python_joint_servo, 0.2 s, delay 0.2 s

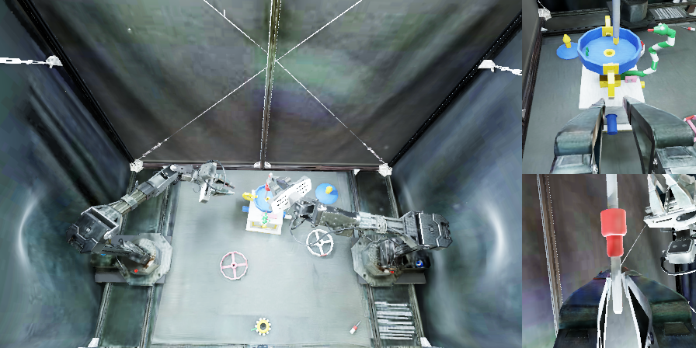R joints -6 -5 -3 -48 56 -118, 180 -14 391, 68 55 -48, -60 80 6, 9. L joints 58 -10 34 -77 58 104, 210 122 249, -13 -92 -38, -99 13 2, 17. Camera -230 48 1236, 46 -3 -89, 0 -100 3
right.servo_j([-0.109, -0.080, -0.046, -0.835, 0.981, -2.052])
right.gripper.move(0.009)
left.servo_j([1.008, -0.180, 0.592, -1.352, 1.019, 1.812])
left.gripper.move(0.017)

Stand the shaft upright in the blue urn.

right.servo_j([-0.124, -0.083, -0.016, -0.844, 0.980, -2.083])
right.gripper.move(0.000)
left.gripper.move(0.016)
